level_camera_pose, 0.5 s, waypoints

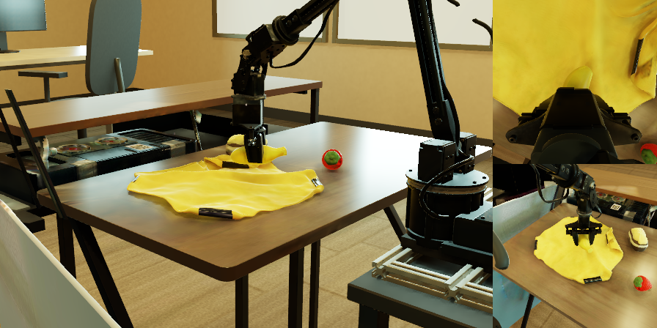R 15 238 955, 1 100 0, 15 0 99, 30. Camera 297, 0 26 97, 100 0 0
R504559489501600500515500599030

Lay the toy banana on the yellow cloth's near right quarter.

R511569490500600501517499599000
